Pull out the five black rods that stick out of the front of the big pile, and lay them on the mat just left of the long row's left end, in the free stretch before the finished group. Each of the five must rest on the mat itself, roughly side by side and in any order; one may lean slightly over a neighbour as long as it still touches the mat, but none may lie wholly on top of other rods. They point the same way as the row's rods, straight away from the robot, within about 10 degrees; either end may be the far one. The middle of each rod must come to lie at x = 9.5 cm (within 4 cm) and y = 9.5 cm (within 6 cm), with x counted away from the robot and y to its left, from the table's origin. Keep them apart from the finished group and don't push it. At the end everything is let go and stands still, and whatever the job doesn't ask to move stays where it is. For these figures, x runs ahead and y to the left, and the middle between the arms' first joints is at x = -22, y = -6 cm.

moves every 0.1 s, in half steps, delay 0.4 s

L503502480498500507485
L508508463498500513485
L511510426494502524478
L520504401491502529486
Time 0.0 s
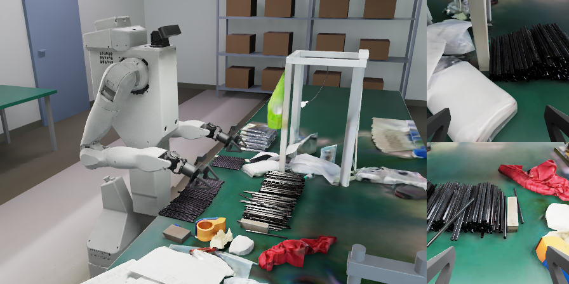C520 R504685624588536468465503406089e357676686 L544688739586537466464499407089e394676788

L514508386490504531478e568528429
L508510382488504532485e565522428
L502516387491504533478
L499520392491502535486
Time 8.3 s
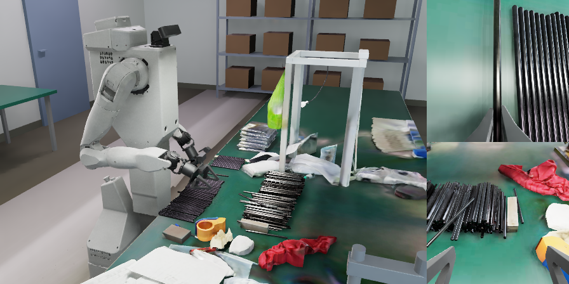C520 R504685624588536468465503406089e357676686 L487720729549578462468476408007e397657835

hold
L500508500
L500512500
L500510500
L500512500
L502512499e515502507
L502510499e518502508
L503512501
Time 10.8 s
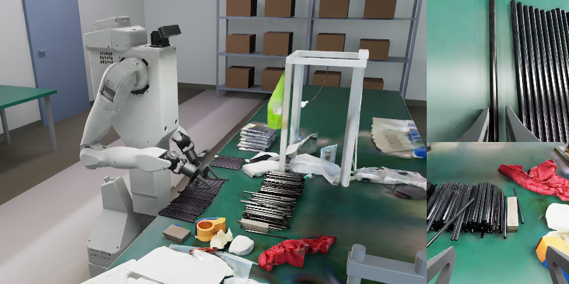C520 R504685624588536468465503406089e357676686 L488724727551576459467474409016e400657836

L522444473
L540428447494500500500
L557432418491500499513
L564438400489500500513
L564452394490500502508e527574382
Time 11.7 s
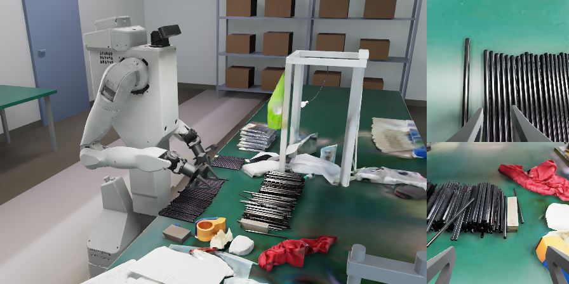C520 R504685624588536468465503406089e357676686 L500710712550577459467473409028e406670819

L566472395492500501500
L564474394492502501500
L561476393492502501500
L561478399494500500500
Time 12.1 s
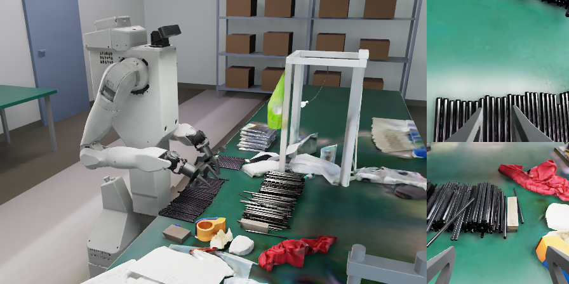C520 R504685624588536468465503406089e357676686 L512707693549576458468471410028e414680797

L558478402494500500500
L547480417
L539482431
L528486449
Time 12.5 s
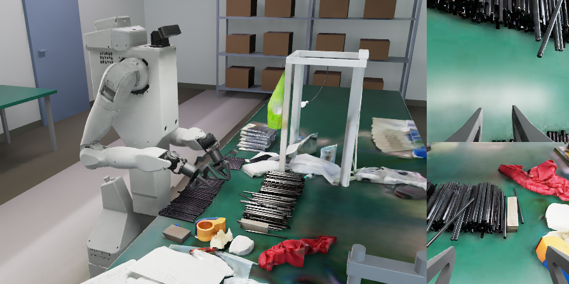C520 R504685624588536468465503406089e357676686 L525704675549575456469468411028e426685778

L519490463
L507492478
L498494490e511500502
L496496495e507500508
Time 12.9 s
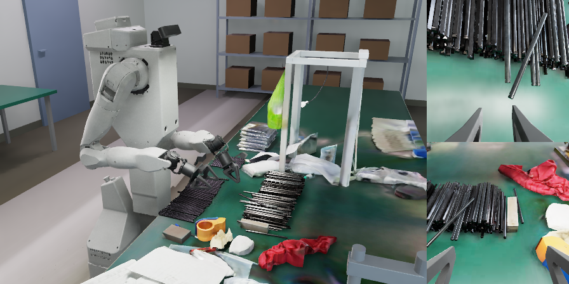C520 R504685624588536468465503406089e357676686 L534702661549575455468467411028e434685765

L496496495
hold
hold
hold
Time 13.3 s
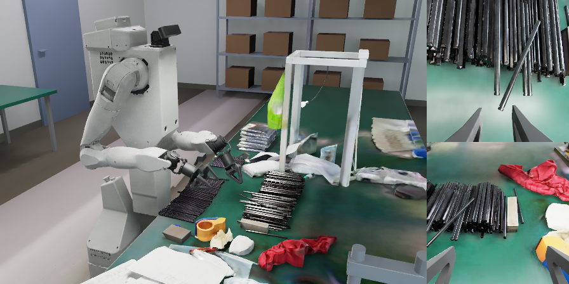C520 R504685624588536468465503406089e357676686 L533702658548575454468467411028e437685762

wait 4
L517506494
L532514488
L544520482
L549520478
L539520479497502499500e551496499
L531520480e544496505
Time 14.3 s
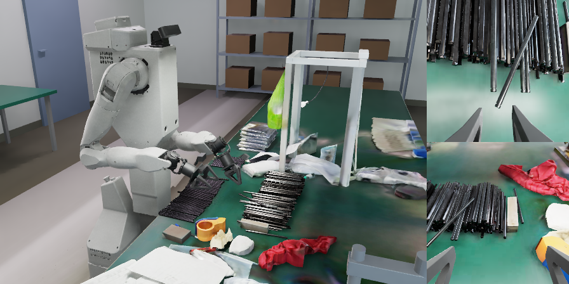C520 R504685624588536468465503406089e357676686 L535703657548575454468467411028e439685762

L522520490
L510520492
L500510489
L495504491
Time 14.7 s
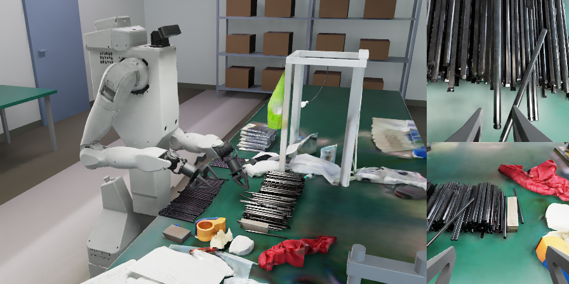C520 R504685624588536468465503406089e357676686 L544707654548574453468465412028e446684760

L496502495500500500471
L496500495500500500471e508500505
L497500499502500499486e508500505
L498502501502502499494
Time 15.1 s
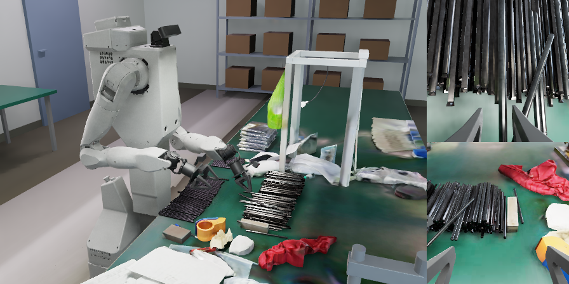C520 R504685624588536468465503406089e357676686 L545710654548574454468466412028e450684761

L500500500500500500494
L500500500500500500494
L497496499
L499490503
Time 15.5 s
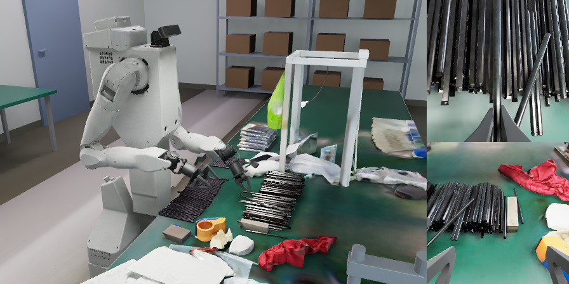C520 R504685624588536468465503406089e357676686 L545710652548574453468465412007e450684761

L494480506
L488474509
L484468508
L481472511
L486488507
L494496502
hold
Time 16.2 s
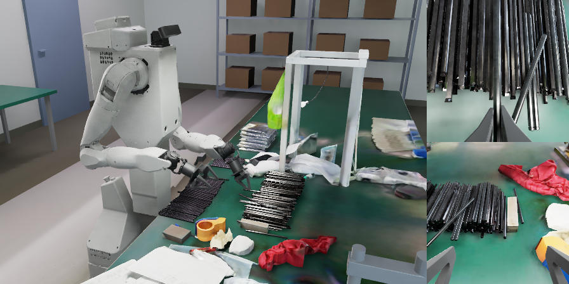C520 R504685624588536468465503406089e357676686 L544705654549574453467466412007e450684762

hold
hold
hold
L486494516
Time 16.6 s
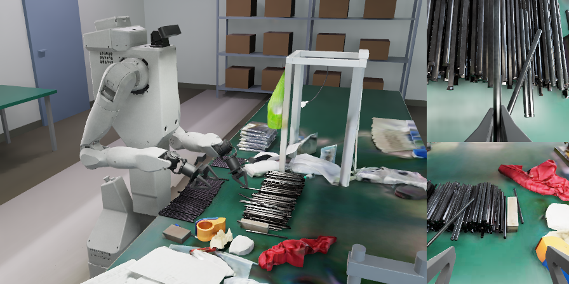C520 R504685624588536468465503406089e357676686 L541705655548574453467466412007e447684763

L475490530
L455486559
L434500581
L426508597
L428510600
L431512604
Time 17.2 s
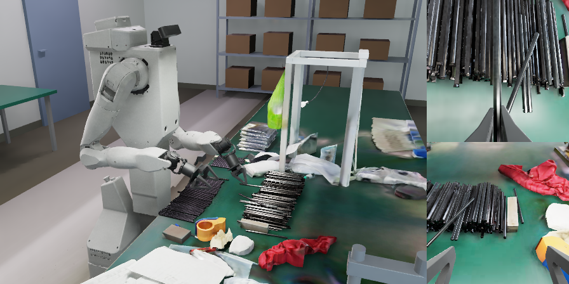C520 R504685624588536468465503406089e357676686 L538701660549573452467465412007e443685769

L431514604503500503493e423482598
L431520604e423476600
L430522602504500501493
L430524602506502500493
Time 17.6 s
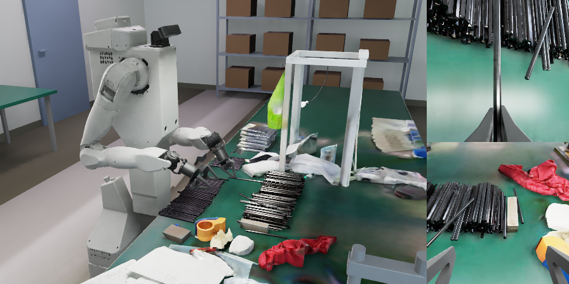C520 R504685624588536468465503406089e357676686 L525701679549574453467466412007e430684786

L434528605508502499493
L438528605509500497493
L435530602510500498493
L432536595508500499493e439432590
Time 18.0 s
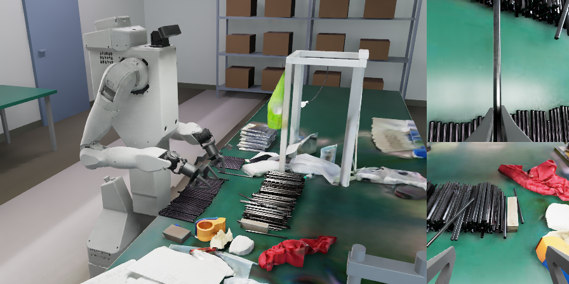C520 R504685624588536468465503406089e357676686 L512705699547575454467467411007e417678806

L435538590508500499493e440430581
L440544575506500500493
L443548559504502501493
L459550540
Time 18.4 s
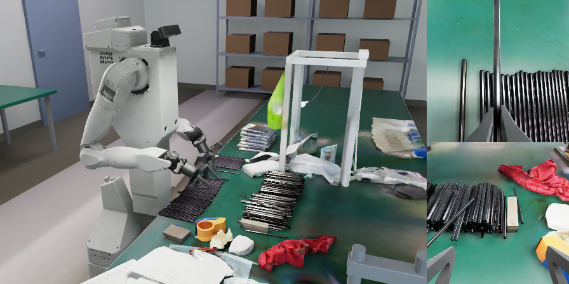C520 R504685624588536468465503406089e357676686 L501710719549577459467473410007e407667826

L473548527
L489538510
L492528503
L497514499
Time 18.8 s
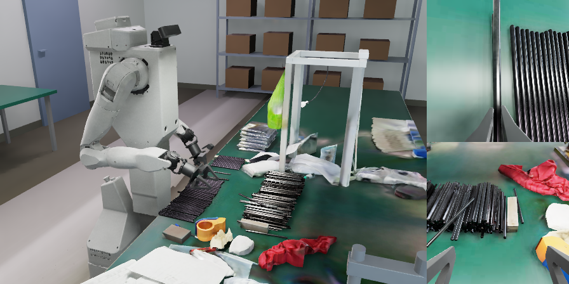C520 R504685624588536468465503406089e357676686 L490718731549578461467475409007e400657837

L497506497
L497502497500500500514
L497502497500500500509e510500505
L499500496500500500506e510500505
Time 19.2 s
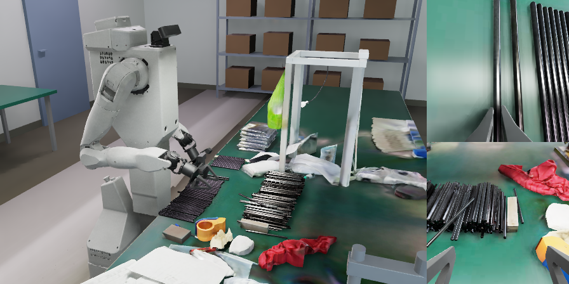C520 R504685624588536468465503406089e357676686 L489724733550578462467476409007e400655839

L499500498
hold
hold
hold
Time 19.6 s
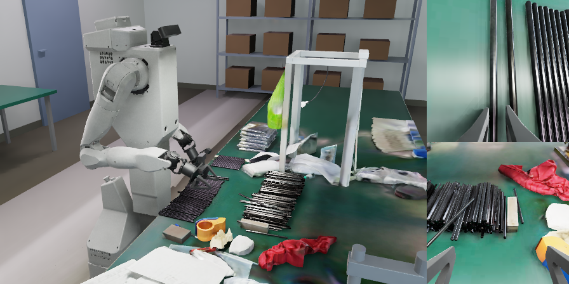C520 R504685624588536468465503406089e357676686 L488724732549577460467475409016e400655839

hold
hold
hold
hold
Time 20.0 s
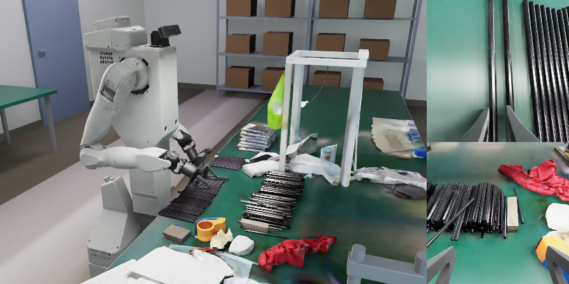C520 R504685624588536468465503406089e357676686 L489724732549578461467475409016e401655839

L506482500
L510464498
L524446472500508500500
L538434446497514499500
L556440420495518498513
L562450407495520498513
L559464392494520500508
L563470386494520500500e605566426
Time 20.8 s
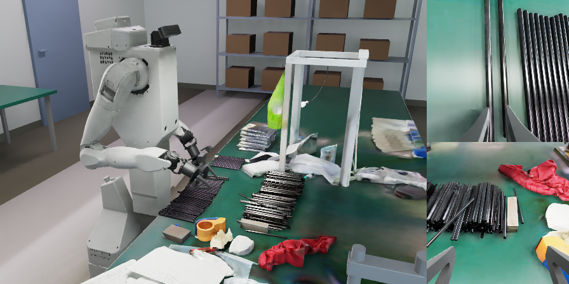C520 R504685624588536468465503406089e357676686 L492717728546579459463476410016e405658837

L570478381494522500500e624560425
L574476375496526499500e642554421
L583478366496528499500e658548413
L589476353496530499500e670542405
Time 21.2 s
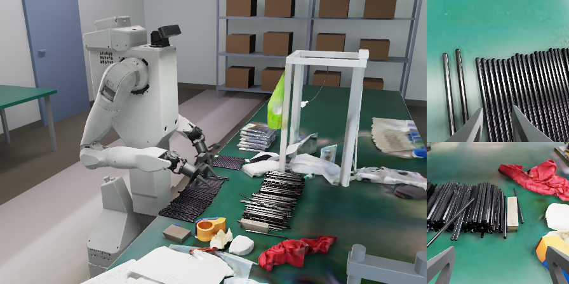C520 R504685624588536468465503406089e357676686 L501709712541577452452473416028e418668829

L594476343494534500500e683532396
L602476334494536500500e696520389
L605476326496530499500e694514377
L610476322497524499500e689508364
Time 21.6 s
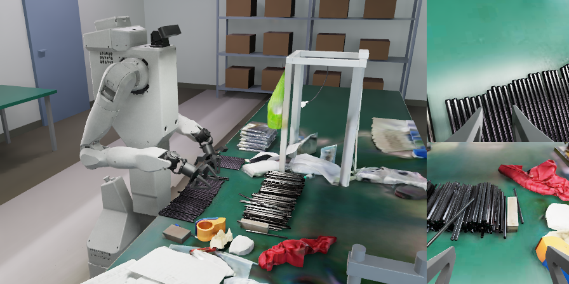C520 R504685624588536468465503406089e357676686 L509708698536577447444472422028e434674820

L606476328497520499500e677500366
L600476334497516499500e666492370
L586476356497512499500e649484389
L575478379499508498500e633478409
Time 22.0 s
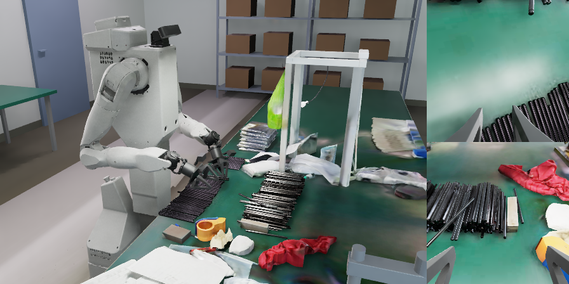C520 R504685624588536468465503406089e357676686 L518708684530576442437470428028e450677810

L557480411e600480434
L541482443e567484457
L526486472e534492477
L509494490
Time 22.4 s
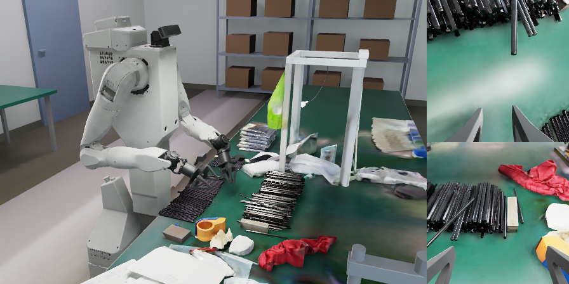C520 R504685624588536468465503406089e357676686 L526707668525576440433469432028e466677799

L493504498
L490506497
L493504498
L495502498
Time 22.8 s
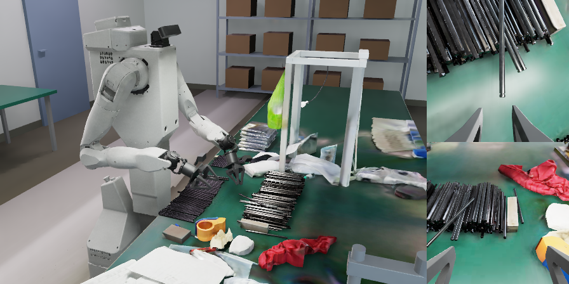C520 R504685624588536468465503406089e357676686 L534703660526575439432470433028e476675792

hold
hold
hold
hold
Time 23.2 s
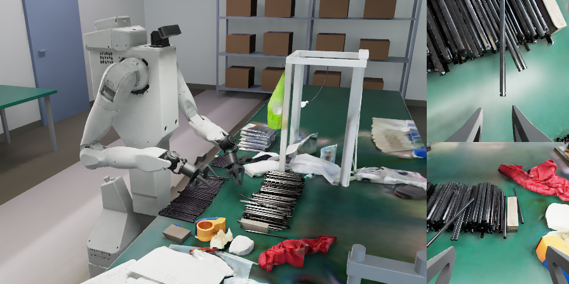C520 R504685624588536468465503406089e357676686 L533704660526575440432470433028e476675792

hold
L508508487
L516516473
L520524461e542484476
L524520455497500499500e550480473
L533512467
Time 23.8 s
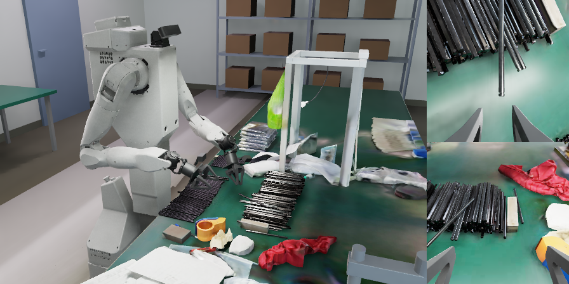C520 R504685624588536468465503406089e357676686 L533705660526576440432470433028e477675791

L537512478
L515518484
L507512485e525488493
L501508491e529484502
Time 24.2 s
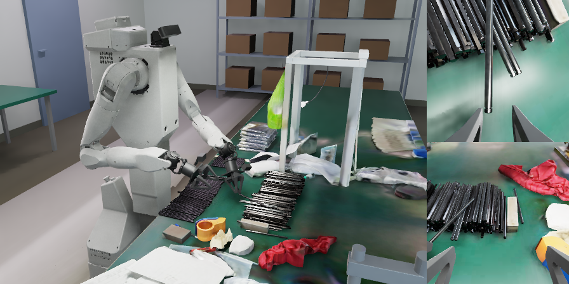C520 R504685624588536468465503406089e357676686 L534711652524575439432468434028e481674787

L503506501
L522492509499498498471
L520494510499498498471
L511498507500498500486
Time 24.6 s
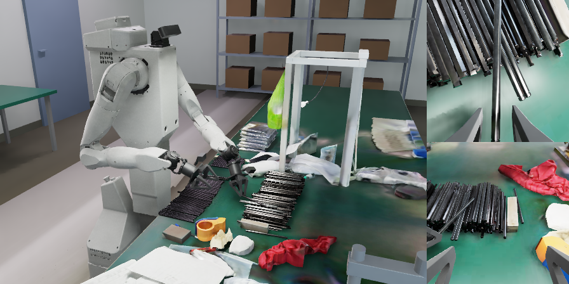C520 R504685624588536468465503406089e357676686 L532715648523576439432468434028e484673784

L505498502500500500493
L503498501500500500493
L502498499500500500493
L503492501
